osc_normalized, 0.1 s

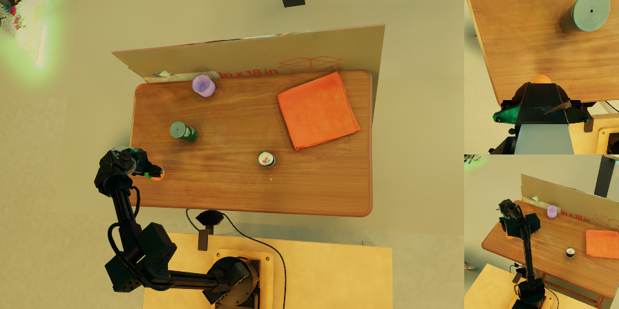R 233 215 73, -1 0 -100, -11 -99 0, 30. Camera 145 -252 879, 15 31 -94, 4 -95 -30

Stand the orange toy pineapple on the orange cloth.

[0.025, -0.085, 0.001, 0.000, 0.000, 0.000, 1.00]
